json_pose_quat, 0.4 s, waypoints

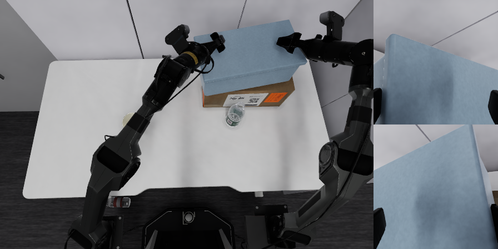R 542 -325 314, 66 46 -59, 13 -85 -51, 100. L 545 -63 304, 73 -48 -49, 2 -70 71, 100. Camera 70 18 892, 34 -1 -94, -2 -100 1
{"right": {"position": [0.542, -0.325, 0.314], "rotation": [0.270, -0.892, 0.037, -0.361], "gripper": 0.100}, "left": {"position": [0.545, -0.063, 0.304], "rotation": [0.351, 0.848, 0.162, 0.361], "gripper": 0.100}}

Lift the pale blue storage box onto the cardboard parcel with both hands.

{"right": {"position": [0.540, -0.309, 0.320], "rotation": [0.295, -0.878, 0.017, -0.376]}, "left": {"position": [0.536, -0.089, 0.331], "rotation": [0.407, 0.811, 0.144, 0.395]}}
